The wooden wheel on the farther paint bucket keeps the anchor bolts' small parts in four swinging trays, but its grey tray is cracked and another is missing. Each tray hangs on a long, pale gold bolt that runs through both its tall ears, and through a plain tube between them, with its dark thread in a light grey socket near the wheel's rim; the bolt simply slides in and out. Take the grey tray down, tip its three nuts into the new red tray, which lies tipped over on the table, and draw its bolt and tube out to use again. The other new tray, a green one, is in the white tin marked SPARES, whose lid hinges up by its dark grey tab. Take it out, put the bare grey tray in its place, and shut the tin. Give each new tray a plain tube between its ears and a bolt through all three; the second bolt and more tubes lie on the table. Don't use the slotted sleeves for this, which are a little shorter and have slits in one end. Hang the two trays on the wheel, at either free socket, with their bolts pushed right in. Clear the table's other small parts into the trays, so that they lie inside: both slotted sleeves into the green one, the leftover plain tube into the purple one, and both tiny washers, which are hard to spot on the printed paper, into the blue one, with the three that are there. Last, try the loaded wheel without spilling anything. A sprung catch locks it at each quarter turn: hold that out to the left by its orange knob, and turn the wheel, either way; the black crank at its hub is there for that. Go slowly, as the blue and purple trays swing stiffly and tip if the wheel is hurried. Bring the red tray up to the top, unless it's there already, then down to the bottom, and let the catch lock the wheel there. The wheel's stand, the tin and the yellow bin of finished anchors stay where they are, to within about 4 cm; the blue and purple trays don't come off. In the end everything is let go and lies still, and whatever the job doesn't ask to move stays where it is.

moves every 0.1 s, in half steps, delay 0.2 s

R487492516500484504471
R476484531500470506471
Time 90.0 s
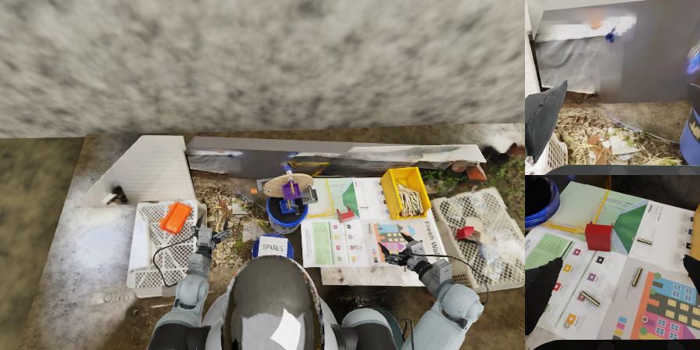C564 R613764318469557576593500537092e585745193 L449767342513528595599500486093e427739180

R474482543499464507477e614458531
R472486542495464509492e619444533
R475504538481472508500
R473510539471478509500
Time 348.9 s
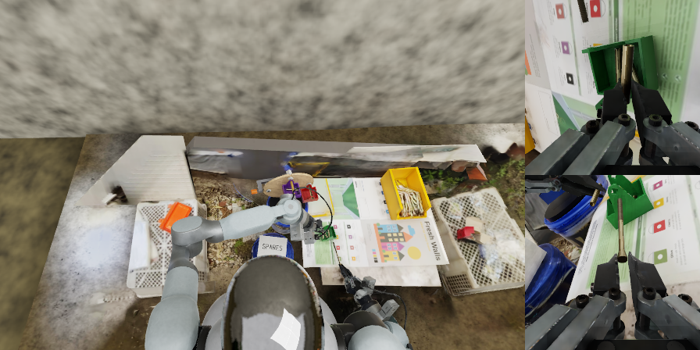C564 R575804299460534585581557515008e609708177 L562805333557582497418557504008e435727305

R496492506
R499492507
R499492507
R499492507
R499492507
R499492507
R498494505
R499496503
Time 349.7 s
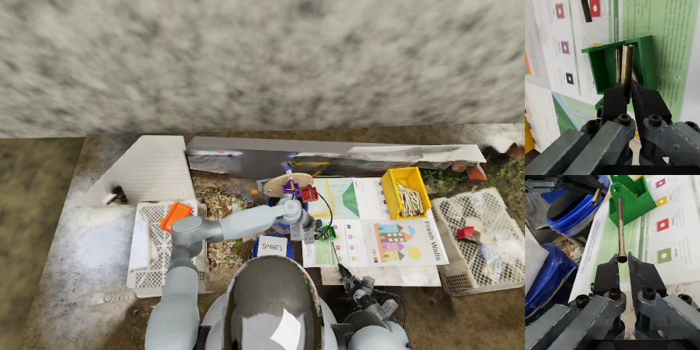C564 R575804299459534585580558515008e609709177 L562805333557582497418557504008e435727305

hold
hold
R499498507 L512502502500498500493
R497498510502498499493 L520502502
R497500508 L517502500
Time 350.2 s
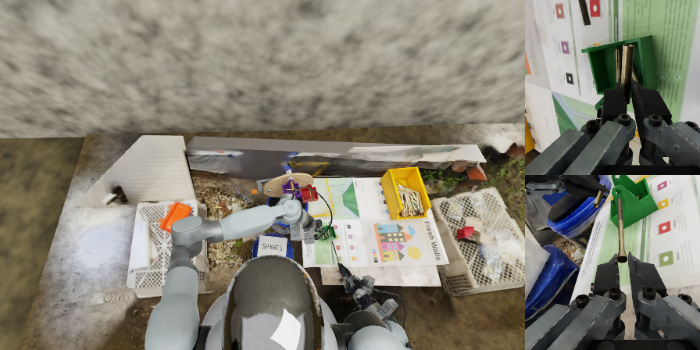C564 R574803300460533585580558516008e610709178 L563805333557582498418557503008e436727305

R498502505 L512502504
R500504504 L511502506
R500502504 L514500503
R499502507502500499493e488512496 L509500505503498501493
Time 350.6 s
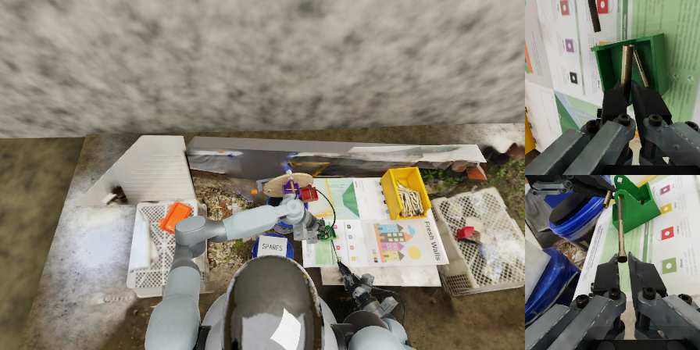C564 R574803302459532585580558517008e609710178 L566806334557582498418557503008e439728305

R497502508e486516497 L506500510
R500502506 L504500505
R503502503 L503500503500492500493
R504504498 L503498503500486500493
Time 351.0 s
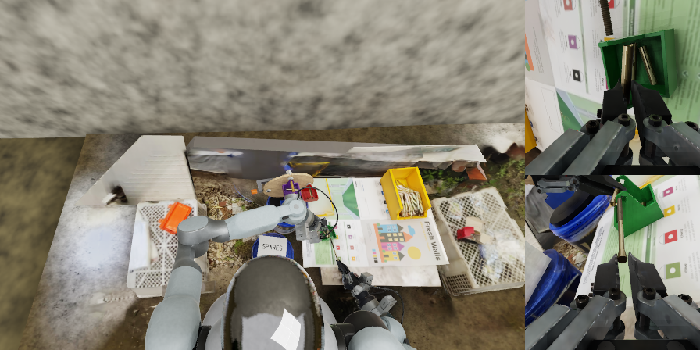C564 R573802303459531586580557518008e608711178 L567806335556583499417556503008e440728305

R504504498 L506498498499486498493
R504502498 L506498500499486498493
L503500501500484500493
L502498499500484500493
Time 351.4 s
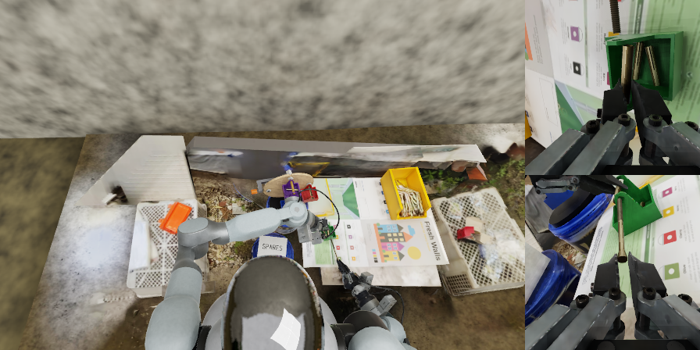C564 R573803303459531586580557517008e608712178 L568806335556582505418557494008e440730304

L503498497500484500493
L504498498500484500493
L506498498499492498493
Re492506497 L506498498
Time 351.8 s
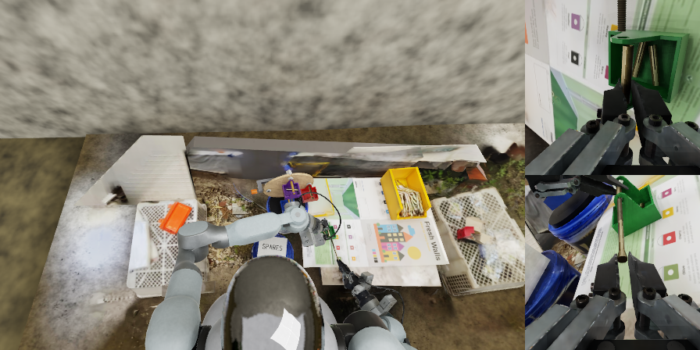C564 R574803303459531586580557518008e608712178 L568806336555583512419556485008e440732302

Re492506497 L502498499e500492506
Le500492506
hold
hold
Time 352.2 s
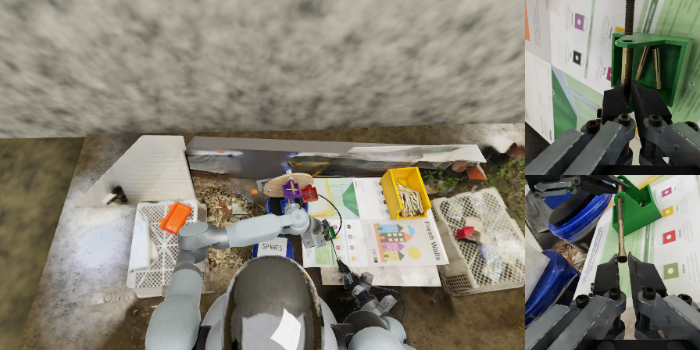C564 R574803303459531586580557517008e607712177 L568806335556582512420557483008e440732302

hold
R497502503500502500493
R494504507498506501493
R493502509
R491496510
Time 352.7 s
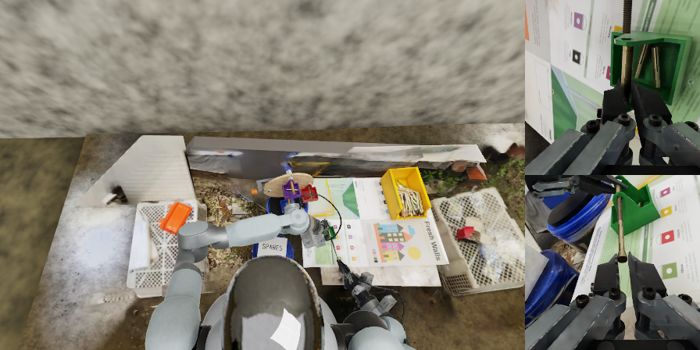C564 R574804303461532586581557515008e607713177 L568806335556582512420557483008e439732302

R496496510
R495498509
R497498508
R499496507
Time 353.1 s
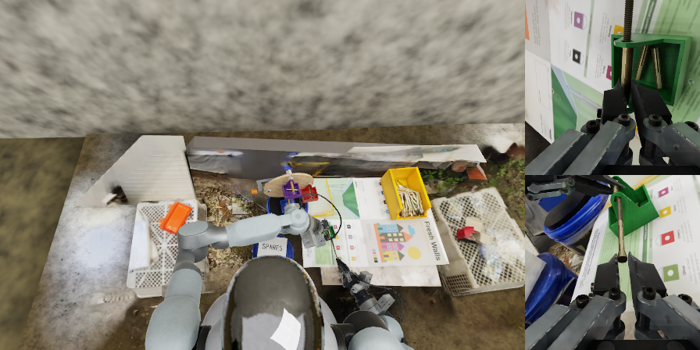C564 R573804305461532586580558515008e606713177 L568806336556582513420557483008e439732302

R500498504
R500500504
R498500505e490510497
R495500504e488510496
R493498505
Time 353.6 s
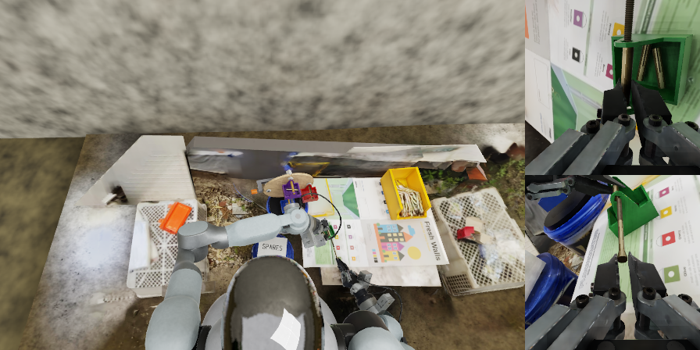C564 R573804305461532586580558515008e606714177 L568806336556582513420557483008e439731302

R493496505
R496492506
R496490506
R499492507
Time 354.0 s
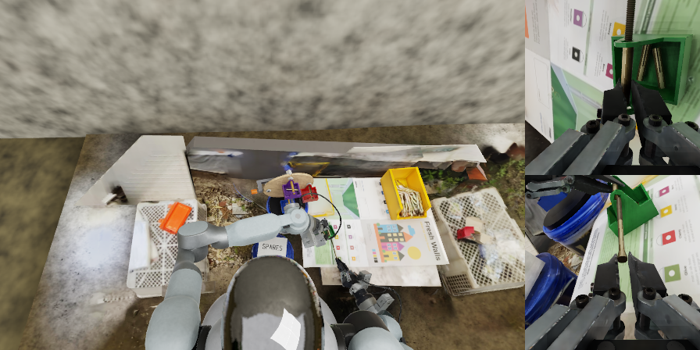C564 R573804305461533586581557514008e605714177 L568806336556582513420557483008e439731302

R501492508
R499494509
R496496512
R496496512
R497494510 L502500495
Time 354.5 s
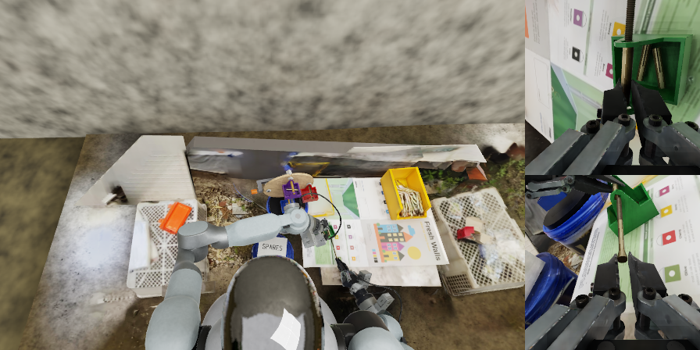C564 R573804305461533586580558514008e605714177 L568806336555582513420557483008e439731302

R499494507 L502500495
R499494507 L502500495
R497494508 L502500495
R497494508 L502500495
R499494507 L502500495
R499494507 L502500495
R497494508 L502500495
R497494508 L502500495
R499494507 L502500495
R499494507 L502500495
R499494507 L502500495
R502494506502494499493 L502500495
R506494504500490500493 L502500495
R506494504500490500493 L502500495
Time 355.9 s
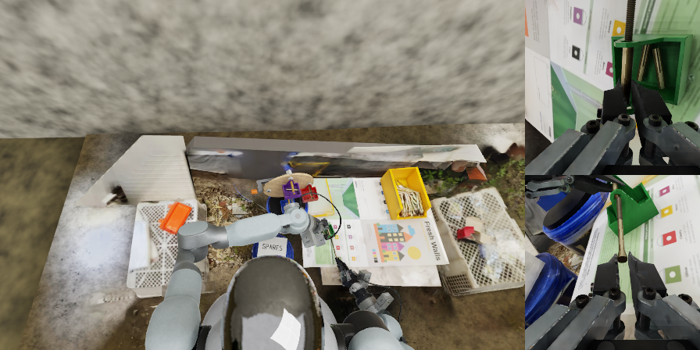C564 R573804305460533586580557515008e606714178 L568806336555582513420557483008e439731302

R505494502500490500493 L501500497
R507494501500490500493
R507494501500490500493
R503494503500494500493
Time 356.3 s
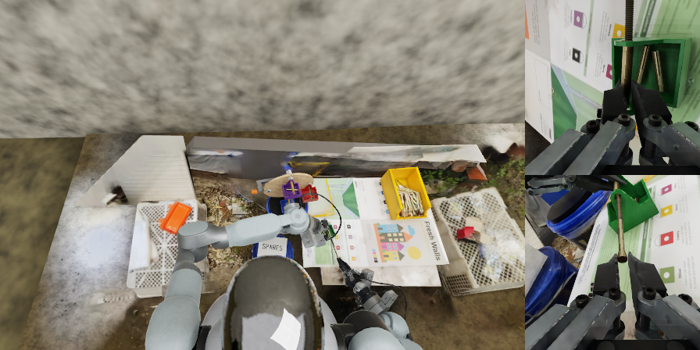C564 R575804305454534582579557521008e609713180 L568806336556582512420557483008e439732302

R500496504
R498496505 L500500504
R498496505 L500500504
R498496505 L500500504
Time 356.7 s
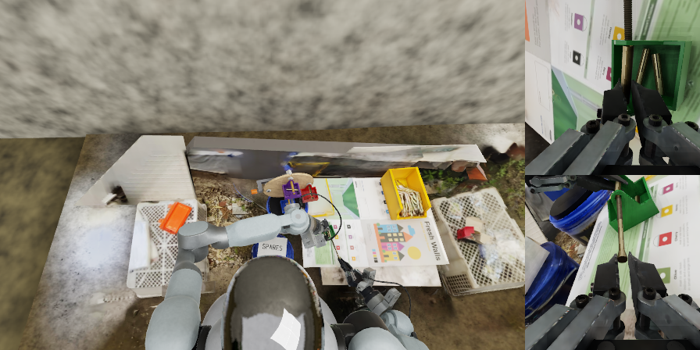C564 R575804305452534581579557522008e611712181 L568806335556582512420557483008e439732302

R498496505 L499500503
R497496503
R499496503
R499498503
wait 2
L498500505
L498500505
L499500503
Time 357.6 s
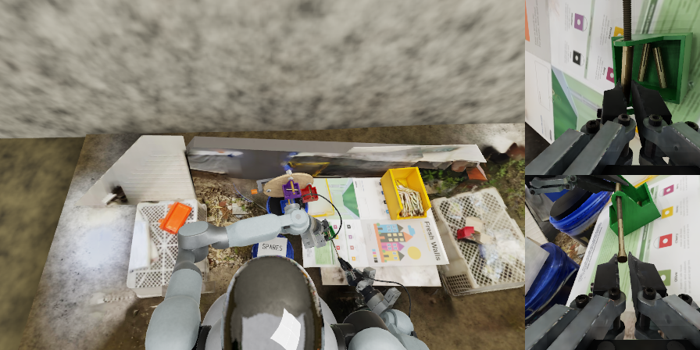C564 R575803305452534581579557522008e611713182 L568806335556582512420557483008e440732302

R501498502501498502493
R502498506501494502493 L499500503
R502502504 L498500505
R497502499 L497500508
R497504497 L497500508
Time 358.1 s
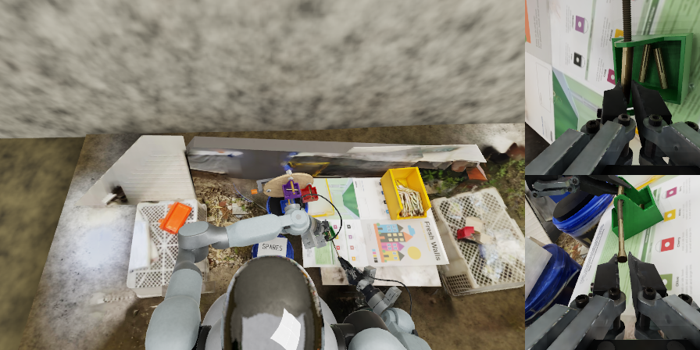C564 R575803306450533580578558524008e612713182 L569805335556582512420557484008e440732302

R498506496 L496500506
R501506497 L496500506
R503506497 L498498505
R504504498 L498498505
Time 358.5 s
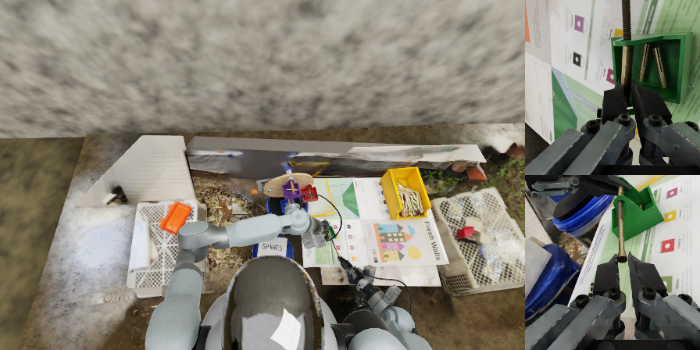C564 R575803307450533580578558525008e612713183 L569806335556582512420557483008e440732302

R506502498 L498498505
R504500498 L498498505
R501498497 L498500505
R499498498
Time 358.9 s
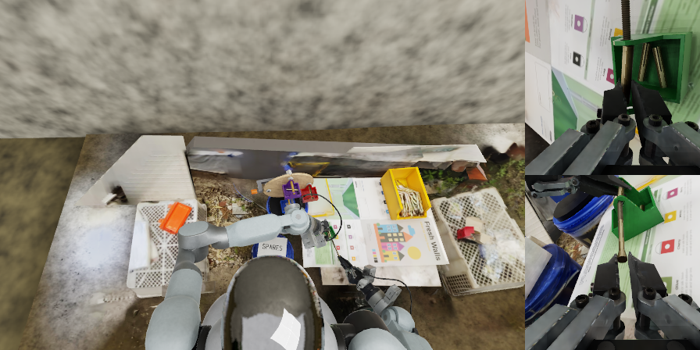C564 R575803307449533580577558525008e612713183 L569806335556582512420557484008e440732302

R497500497
R497502499
R498504501
R500504500
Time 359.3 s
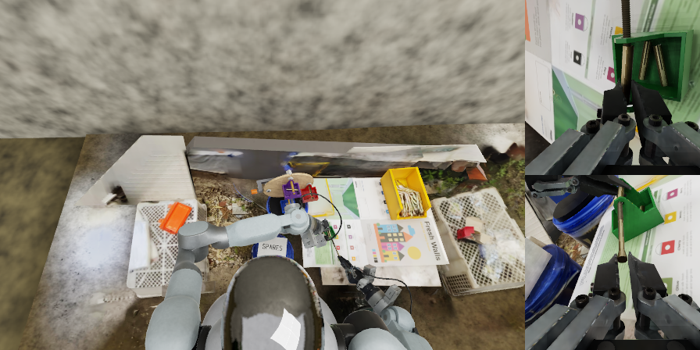C564 R575803307450533580578558525008e612713183 L569805335556582512420557483008e440732302

hold
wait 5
R499502507 L499500498498494501493
R496502517 L499500498498488501493
R495500524502498499493 L500498494497486499493
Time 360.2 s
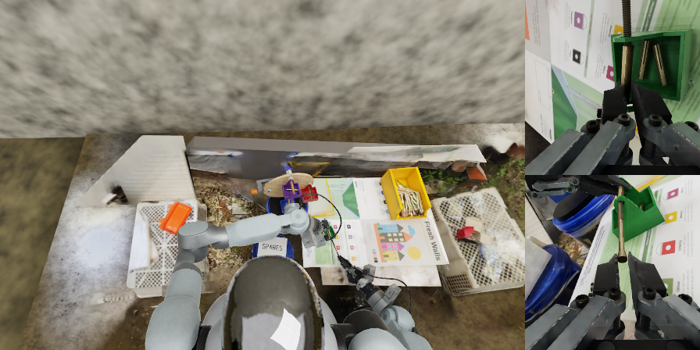C564 R575803307450533580578558525008e612714184 L568806336555582513420557483008e439732302

R495498524 L501496493499486498493
R495500524 L500498496499492498493
R492500523 L501498493
R494500522
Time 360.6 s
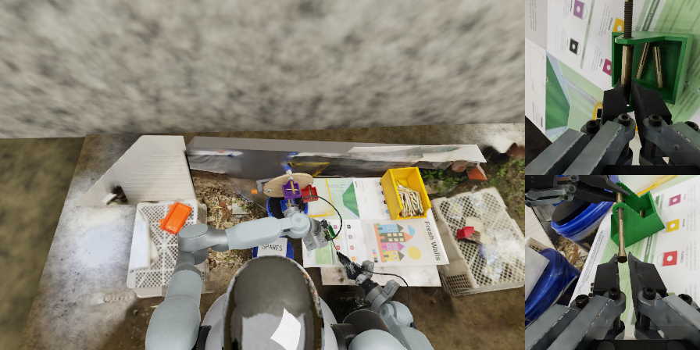C564 R574803311449533580577558526008e613716186 L567806336554582518422557475008e439733301

R495498519 L503498497
R497498514 L503498497
R497500510 L503498497
R497500510 L503498497
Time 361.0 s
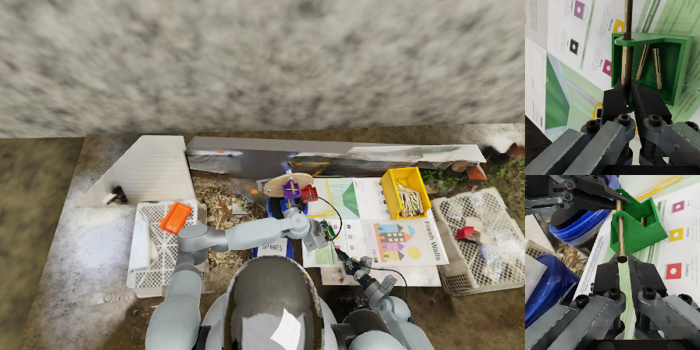C564 R573803315449533579577558526008e613718188 L567806336554582518422557474008e439734300

R497500510 L503500497
R497500510 L503500497
R497500510e492512501 Le501492508
R497500510e492514501 Le501490508
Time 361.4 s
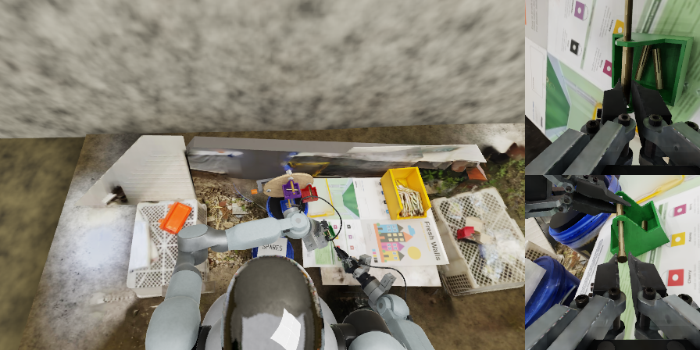C564 R572803317449533579577558526008e613719188 L567806336554582518422557474008e439733301

R497500510
R497500510
R500500504
hold
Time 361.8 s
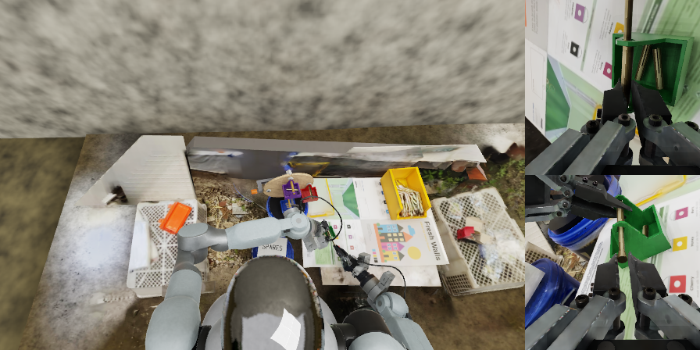C564 R572803319449533579577558526008e612721189 L568806335554582517422557474008e439733301

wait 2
R497502510
R492502518
R492500523
R492500518
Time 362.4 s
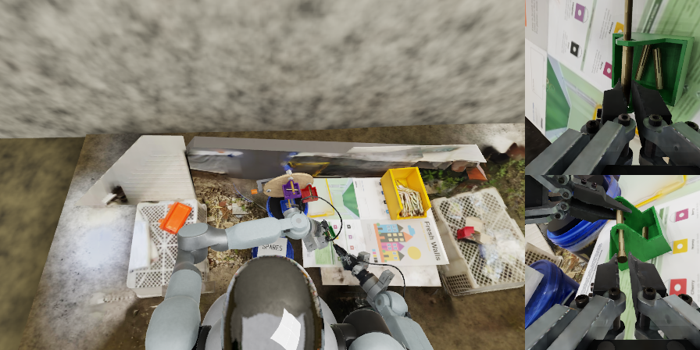C564 R571803321449533579578558526008e612722190 L568806335554582517422557474008e439733301

R493500516
R495500509e487516499
R497500508e484516498
R497498510
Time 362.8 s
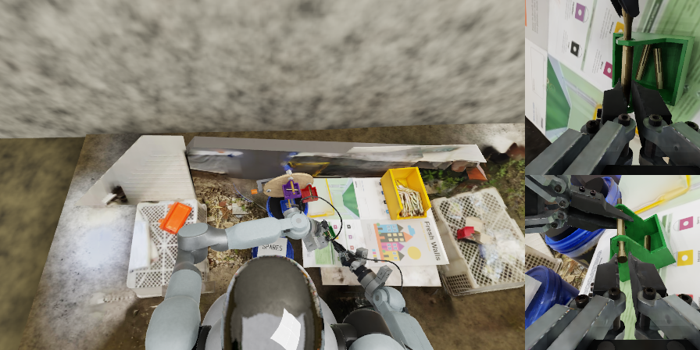C564 R570803323449533579578558526008e612724191 L568806335554582517422557474008e439733301

R496498512
R496500512
R495500509
R497500503
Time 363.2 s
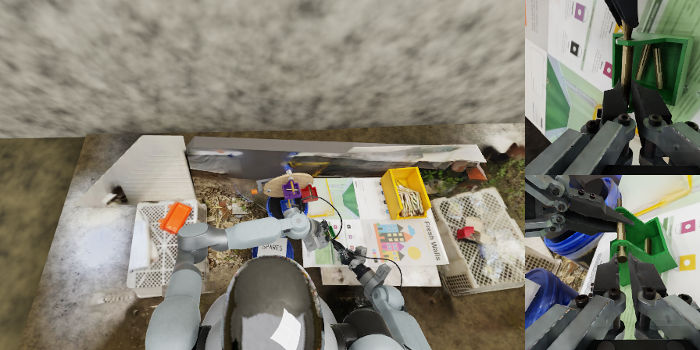C564 R569803325449533579578558526008e610726191 L568806335554582517422557474008e439733301

Re490508497
Re490508497
hold
hold
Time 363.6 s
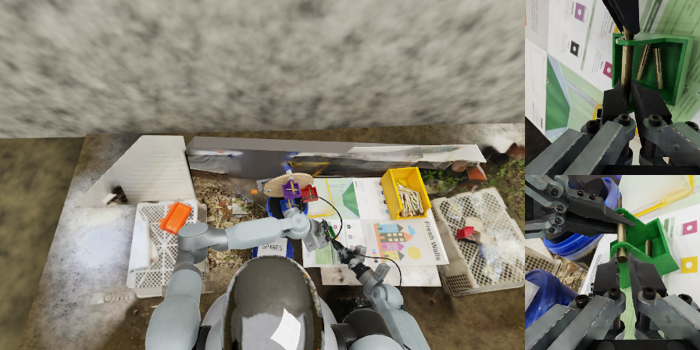C564 R569803325449533579578558526008e609727191 L568806335554582517422557474008e439733301

L500498500500500500514
L500500500500500500511
L500500500500500500509
hold
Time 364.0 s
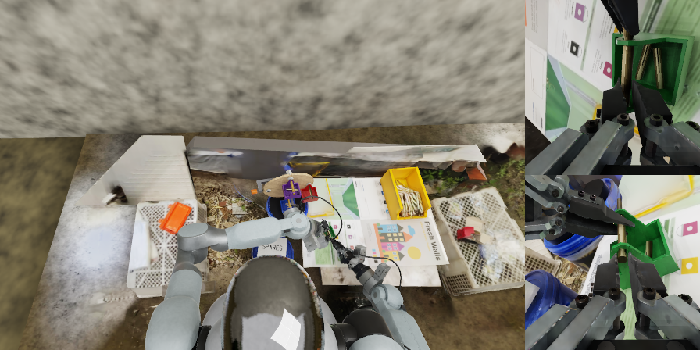C564 R569803326449533579578558526008e609727191 L568806335554582517422557474015e439733301

hold
hold
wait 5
L483474494500500500519
L466450490500500500519
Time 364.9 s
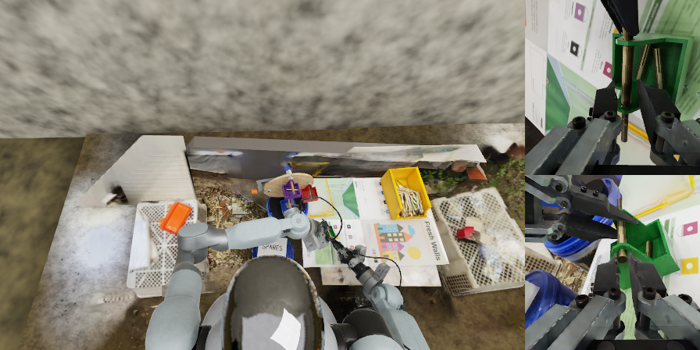C564 R569803326449533579578558526008e609727191 L568806335554582517422557474017e438732302

L474452494502500499514
R500480500 L474464495504498494505
R500460500 L461470494505498491500
R496452502501500502493 L440472501505494487500
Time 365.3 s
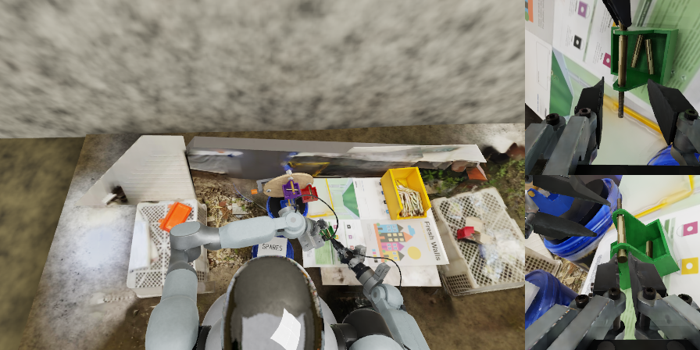C564 R569802326449533579578558526008e609726190 L562798334555581518423558474035e430730301

R492456501502500504493e496488484 L438468502508494484500
R491462499500502506493e493490483 L434472501508494484500
R482460499497504514493 L437470500508494484500
R475460497495504519493 L435470500510494481500
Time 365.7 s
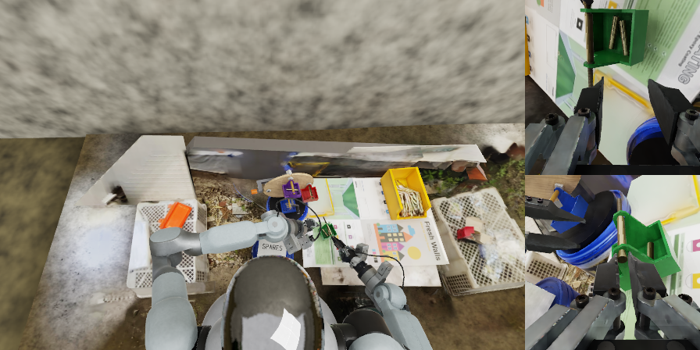C564 R568795326449532580577559526008e609724188 L550793335561576525429566474035e416730296

R471460497496504521493 L436472498508494482500
R471460497495506524493 L434474501508492484500
R466460497494506526493 L438470506510492483500
R466460497495504524493 L436474507508494484500
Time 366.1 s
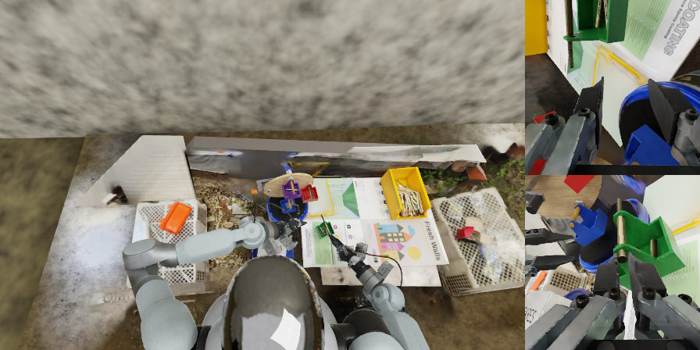C564 R563786325447527580567571520008e607723185 L535787337569564534441577476035e398727284

R466460497495504524493 L435476511507494484500
R466460497495506526493 L433476516509492485500e447480439
R466460497495506526493 L436476518509492485500e454480441
R465462495493506525493 L437476519507494484500
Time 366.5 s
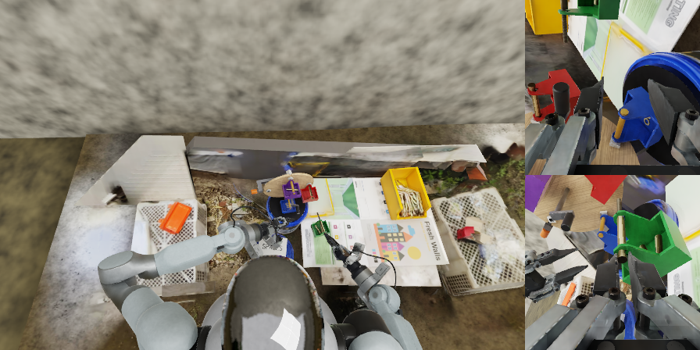C564 R557779325446520581554583515008e603723182 L522781340574553541451585478035e386722273

R464462495494504526493 L435476526507494484500
R463460494494504526493 L434480529507492486500
R461466494494504522493 L435482531507492486500
R457468494496504521493 L436480533507492486500
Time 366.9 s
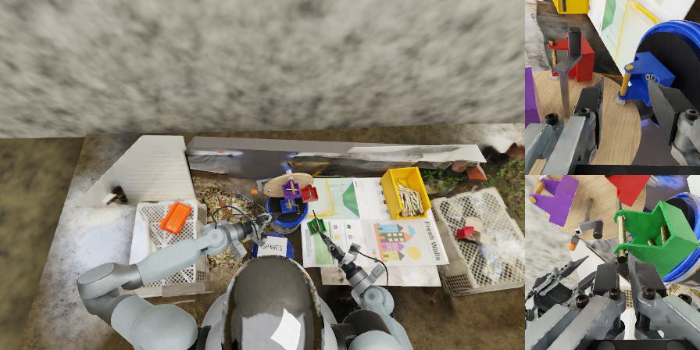C564 R551772324446515583540591510008e599724180 L511777343577543546461590481035e378718264

R457470494496504521493e467506483 L435482535508492488500
R453478491497502514493 L436484535508494488500
R449484491497502508493 L435482537507494486500
R449490491498500505493 L433484538507492486500
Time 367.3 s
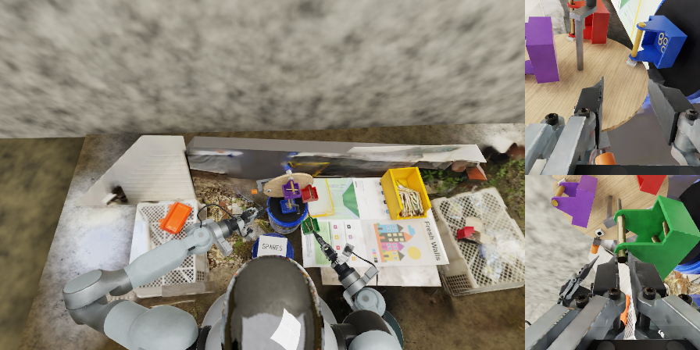C564 R542766323446510584527596506008e594725176 L498771350579530553473595485035e374713258

R449492491 L435484535507492486500e493496477
R449496493 L435484535507492486500e494500479
R448496493e464510491 L433482538508492488500
R438494491e457512490 L458492524504494494500
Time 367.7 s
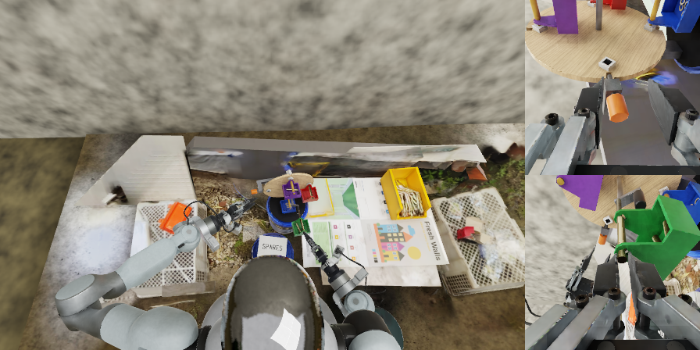C564 R534766322446510584525597505008e589726175 L487767356580520557483598489035e372711255

R429494490 L484502509
R428494493
R429494496
R443498513
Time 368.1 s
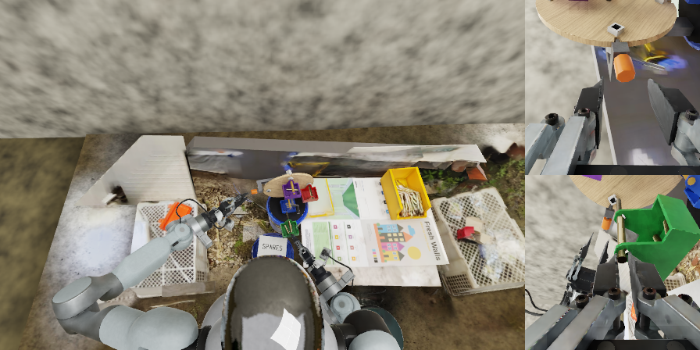C564 R520766320446510584525597505008e582729174 L480765360578515560487599491035e371710253

R454498525
R468506543
R474510552
R483506537e477534529
